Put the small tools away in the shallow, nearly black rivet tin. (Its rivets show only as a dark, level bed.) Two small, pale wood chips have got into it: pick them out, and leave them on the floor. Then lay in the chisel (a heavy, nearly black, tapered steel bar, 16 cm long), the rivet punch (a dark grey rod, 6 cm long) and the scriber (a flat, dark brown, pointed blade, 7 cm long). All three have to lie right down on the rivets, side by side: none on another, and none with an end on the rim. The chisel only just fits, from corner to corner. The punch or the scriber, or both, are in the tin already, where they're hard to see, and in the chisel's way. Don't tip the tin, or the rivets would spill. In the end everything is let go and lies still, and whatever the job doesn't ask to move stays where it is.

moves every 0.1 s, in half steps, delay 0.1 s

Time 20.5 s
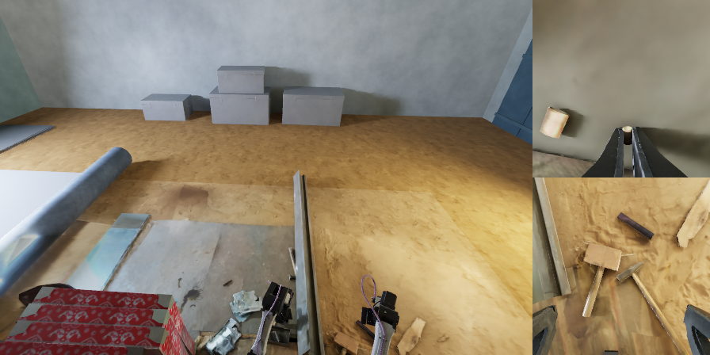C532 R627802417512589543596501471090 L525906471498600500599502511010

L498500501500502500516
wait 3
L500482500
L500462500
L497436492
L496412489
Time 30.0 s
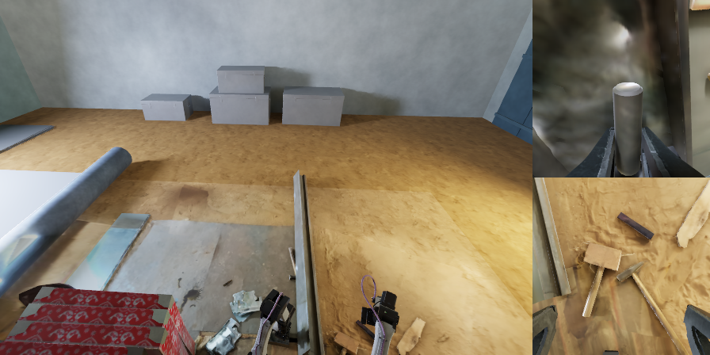C532 R627802417512589543596501471090 L526903453505599514543486589017

L504496511
L504496511
L503496509
L502492512
L502488514
L504488513
L503490509
L504492505
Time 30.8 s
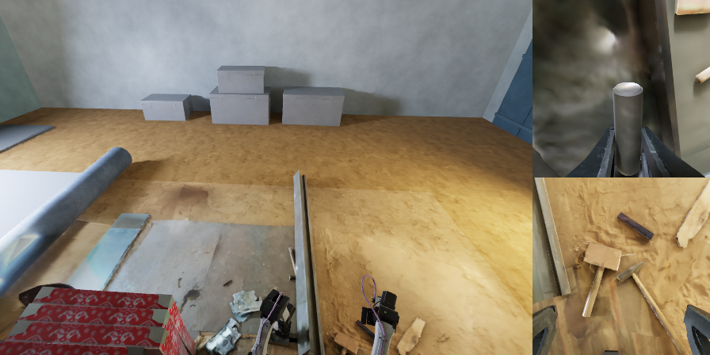C532 R627802417512589543596501471090 L526903455505599517543483589017

L504494505
L504496505
L503498503
L503496503
L503496503
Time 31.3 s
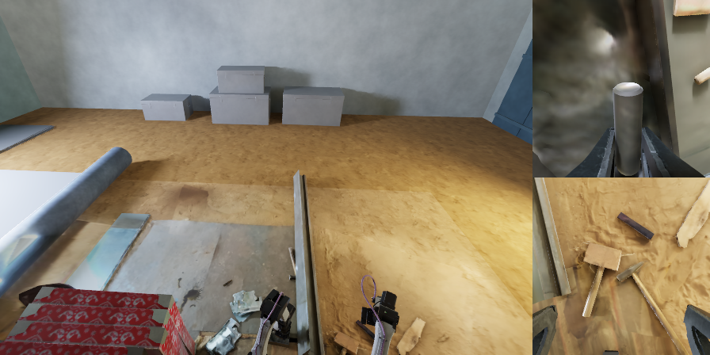C532 R627802417512589543596501471090 L527903455505598517543483589017

L503496501
L503496501
L503496503
L503496501
hold
L498500494
L498500494
hold
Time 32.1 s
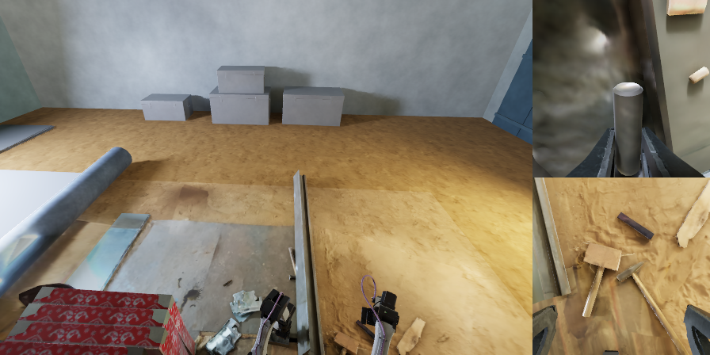C532 R627802417512589543596501471090 L527902456505598517543483589017

hold
hold
hold
L502498499499502498514
L502498499499502498508
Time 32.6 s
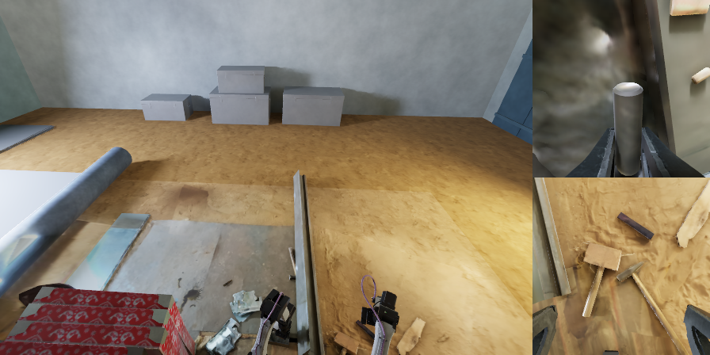C532 R627802417512589543596501471090 L527903455504598517543483589017

L502498499499502498506
hold
hold
hold
hold
